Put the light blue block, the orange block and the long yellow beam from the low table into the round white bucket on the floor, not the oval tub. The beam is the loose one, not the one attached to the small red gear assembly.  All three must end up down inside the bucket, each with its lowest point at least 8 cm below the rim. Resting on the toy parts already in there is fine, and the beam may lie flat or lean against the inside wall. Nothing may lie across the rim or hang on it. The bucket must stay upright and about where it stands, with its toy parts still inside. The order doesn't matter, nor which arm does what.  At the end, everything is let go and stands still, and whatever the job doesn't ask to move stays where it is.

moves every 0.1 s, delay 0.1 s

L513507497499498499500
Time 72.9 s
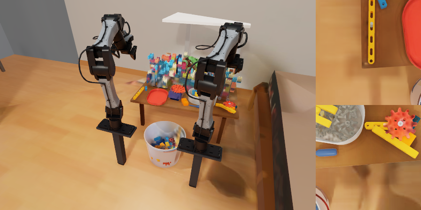C536 R582603471516588545595499467098 L452602514516588545595499469098

L526514494499496498500
L526514492499495498500
L525511490500491497492
L527511490501489497492
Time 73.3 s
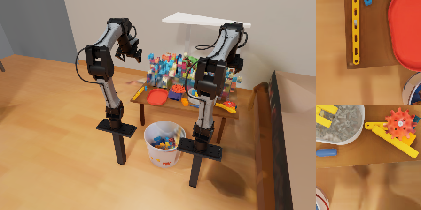C536 R582603471516588545595499467098 L462608512518589542594497467095

L530514489500488497495
L530516490499487497494
L530516491499486497494
L529515492500486497500
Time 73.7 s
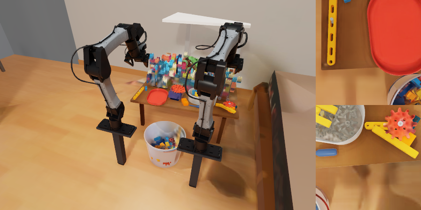C536 R582603471516588545595499467098 L473614509518589542596494471087

L529517493499486497494
L530519494499486497495
L531521495498486497500
L531522494498486498494
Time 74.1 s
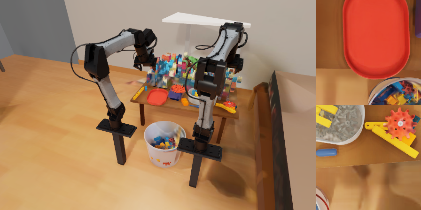C536 R582603471516588545595499467098 L485619506518589542597491478081

L531522494499486498494
L531521495499487497500
L531521495499487497495
L531522495499487498495
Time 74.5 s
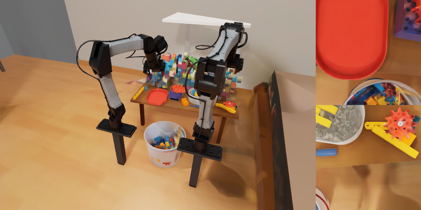C536 R582603471516588545595499467098 L497626503517589541598488486075

L531522494499488498500
L532523495499488498494
L533522495500488497494
L533521495500488497500
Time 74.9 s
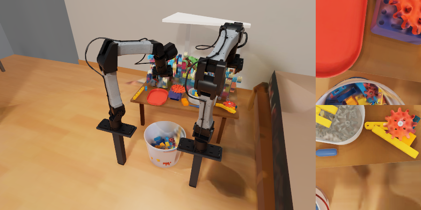C536 R582603471516588545595499467098 L510635500515590540599485495067

L533519496500488497494
L535517497500488496494
L538513499501489495500
L539513499502489494494
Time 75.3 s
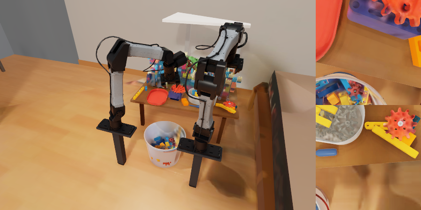C536 R582603471516588545595499467098 L519643498513591538599485502062

L539515499502489494494
L537516498501489495500
L534517501501489495494
L530515503501490495494
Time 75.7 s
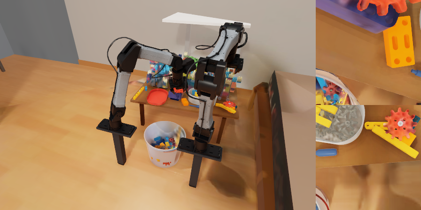C536 R582603471516588545595499467098 L531651496513592538598482510055

L525513503501491496500
L521510503502493496500
L519507503502494496500
L515503503502495497500
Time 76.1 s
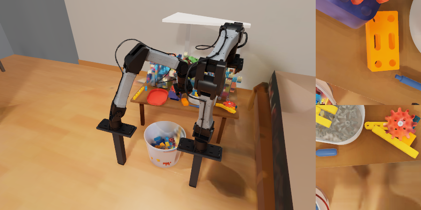C536 R582603471516588545595499467098 L537657497512592538597480517052

L512502504502496498500
L511502505503497498500
L510504506503498498500
L508504506503498498500
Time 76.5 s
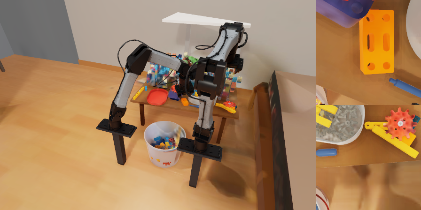C536 R582603471516588545595499467098 L539659497512592538596479519052

L506506506502498499500
L503506506
L501506505
L501504504
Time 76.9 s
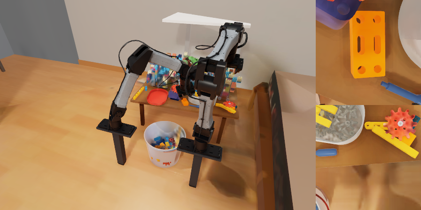C536 R582603471516588545595499467098 L541661498514591539595477519052

L501503503
L501503503
L501503503
L501503504
L501502504
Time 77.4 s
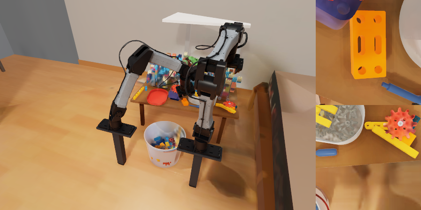C536 R582603471516588545595499467098 L541662498513591539596478520052

L501499503
L502498503
L502498503
L502498503
L501498502
L502498502
L501498503
L501498503
L501498502
L502498502
L504509506
L505519510
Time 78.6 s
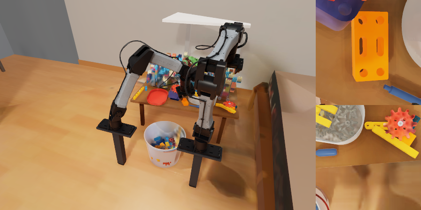C536 R582603471516588545595499467098 L542662498514591539595477520052

L504525510
L498523508
L496520508
L496516507
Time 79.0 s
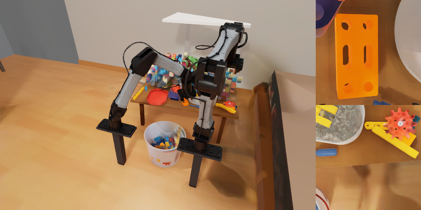C536 R582603471516588545595499467098 L545668501515590540595475520052

L496516507
L495515506500501503500
L495514506500501503500
L495513505500501503500
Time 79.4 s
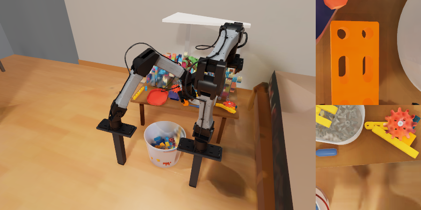C536 R582603471516588545595499467098 L545671502515590540595475521052

L495513505
L495513505500501503500
L494511504500501503500
L494508503
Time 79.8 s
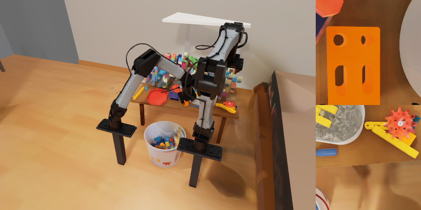C536 R582603471516588545595499467098 L546674503515590540595475521052

L494506502
L495505502
L495505502
L495505502
L495505502
L495505502
L495505502
L496503501
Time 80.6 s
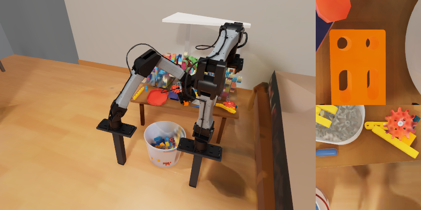C536 R582603471516588545595499467098 L545675504514590540595476520052

L498501501
hold
hold
L499500501500500500460
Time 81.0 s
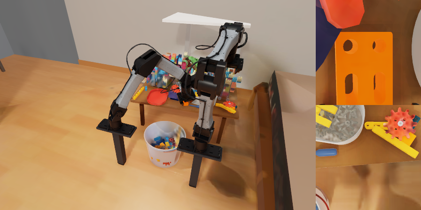C536 R582603471516588545595499467098 L544676504513591540595477520052

L499500501500500500460
L500500500500500500469
L500500500500500500469
L500500500500500500469
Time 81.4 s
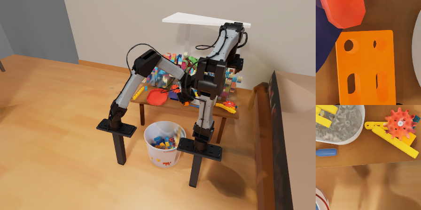C536 R582603471516588545595499467098 L544676504513591540595477520032

L503491499
L506481497
L508465490
L513451485501502496490
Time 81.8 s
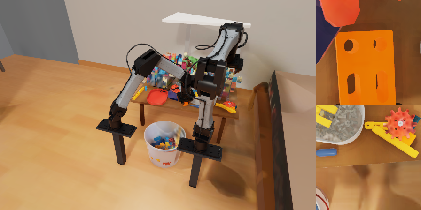C536 R582603471516588545595499467098 L543675503510592539596481520032

L510448477503509494490
L507446469503516492490
L497455464503521493490
L489471461502523495490
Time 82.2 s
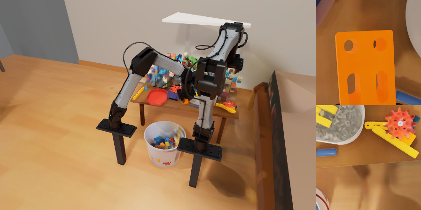C536 R582603471516588545595499467098 L542666497513592538598482512032

L485490459500524498490
L484500459499525499490
L486504460499525498490
L487505461499525497490
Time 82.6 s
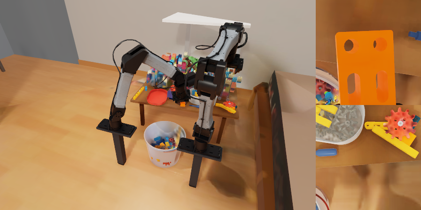C536 R582603471516588545595499467098 L535667486521591535598482490032

L489508463499526497490
L489511465499526498490
L490515467499526498490
L491517467499526498490
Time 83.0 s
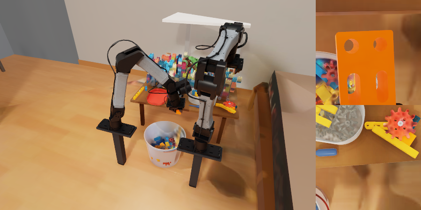C536 R582603471516588545595499467098 L528676476529591529592482465032

L492518468499526498490
L493519469499526498490
L494520470499526498490
L494523470499526498490
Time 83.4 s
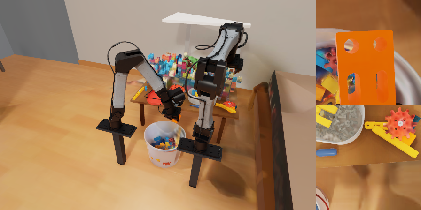C536 R582603471516588545595499467098 L524685470534591523583482447032

L492528470499527500490
L489533470498527502490
L489535470498527502490
L490534470498527502490
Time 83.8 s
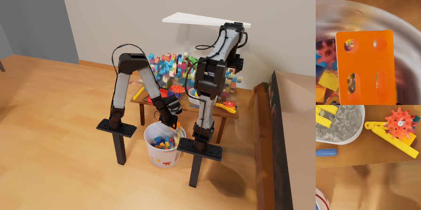C536 R582603471516588545595499467098 L521697463540591515566483427032

L490535470498527502490
L491535472498527502490
L492535474498527501490
L493535474498527501490
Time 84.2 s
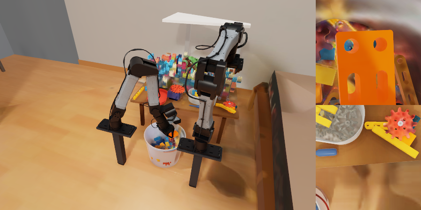C536 R582603471516588545595499467098 L517708458540591507550484415032

L495534478497524501490
L498530481497520501490
L503524485497516499490
L510517489497513497490
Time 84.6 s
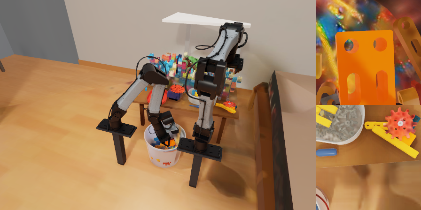C536 R582603471516588545595499467098 L512722454536593498532486406032

L512512491497510496490
L511508492497508496490
L511506493497506497490
L511505494497504497490
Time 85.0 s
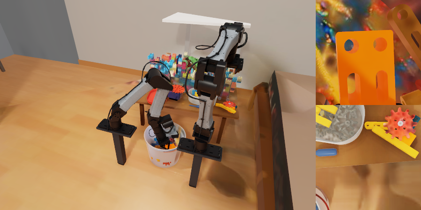C536 R582603471516588545595499467098 L512727453536593495524486404032

L511504495497503496490
L510505495497502497490
L509505495497502497490
L511504495497502497490
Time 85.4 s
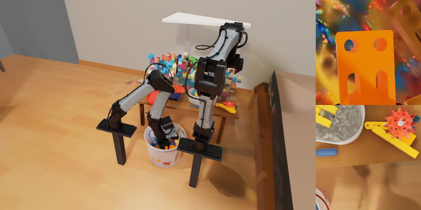C536 R582603471516588545595499467098 L513730452536593495523486404032

L511501495497502497490
L511498495497501497490
L510497495497501497490
L510497495497501497490
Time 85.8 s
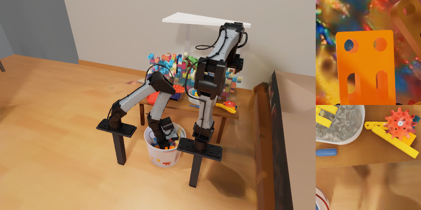C536 R582603471516588545595499467098 L513731453536593495523486404032

L510497495497501497490
L510497495497501497490
L510497495497501497490
L508497495497501497490
L505498496
L503499497
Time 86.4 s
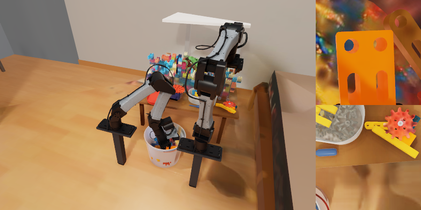C536 R582603471516588545595499467098 L515730452538592493522484404032

L501499498
L501499499
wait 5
L501500499500500500514
L501500500500500500513
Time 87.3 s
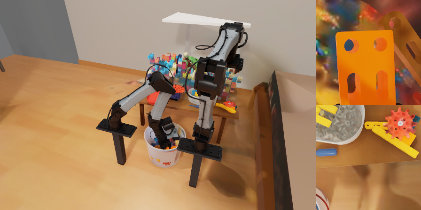C536 R582603471516588545595499467098 L515730451539592492521483404032

L501500500500500500511
hold
hold
hold
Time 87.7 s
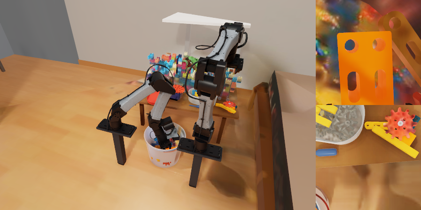C536 R582603471516588545595499467098 L515730451539592492521482404044

L501489500
L500478500
L500456505501497500500
L502439510501493498500
L496433522502488497500
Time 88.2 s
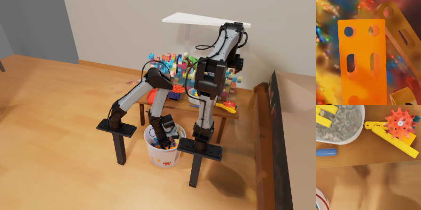C536 R582603471516588545595499467098 L512720451534594491523483404044

L488436534503484498500
L479441542503482500500
L476444544504483500500
L475446545505484500500
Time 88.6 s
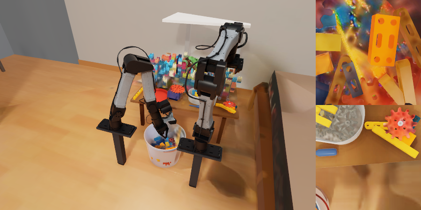C536 R582603471516588545595499467098 L506700462533594496541482410044

L474448546505485500500
L473449547506486500500
L478447550507487499500
L480444552508488499500
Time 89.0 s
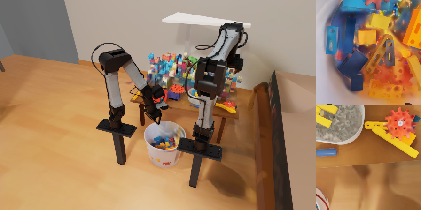C536 R582603471516588545595499467098 L494685475528596502559484421044

L479445552508488500500
L476445552508489500500
L474446552508489501500
L475449549508490502500
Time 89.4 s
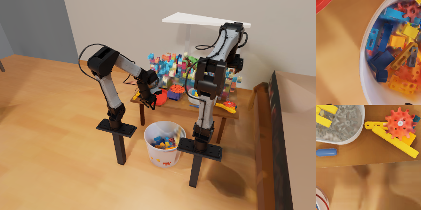C536 R582603471516588545595499467098 L485669490525596508572487432044

L477452546507491502500
L478463543507492502500
L478473542506492503500
L477482537503493504500
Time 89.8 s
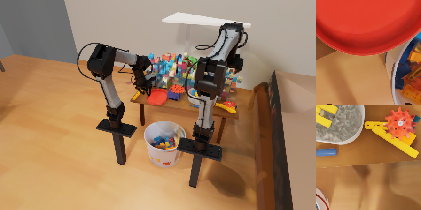C536 R582603471516588545595499467098 L479656504524596516580490441044

L475487538502492505500
L475490540503492504500
L475492540503492505500
L476497539502492505500
